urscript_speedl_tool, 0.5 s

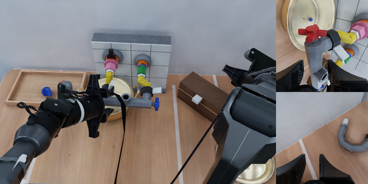R 340 602 546, 12 73 68, 83 30 -47, 24. L -83 554 426, 44 61 66, 4 -75 67, 41. Camera 702, 0 77 64, 100 0 0

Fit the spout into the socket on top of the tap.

speedl(in_tool([-0.001, 0.106, 0.101, -0.21, 0.06, -0.53]), a=5) # right
rq_move(163) # right
speedl(in_tool([-0.001, 0.000, -0.001, 0.00, 0.00, 0.00]), a=5) # left
rq_move(137) # left
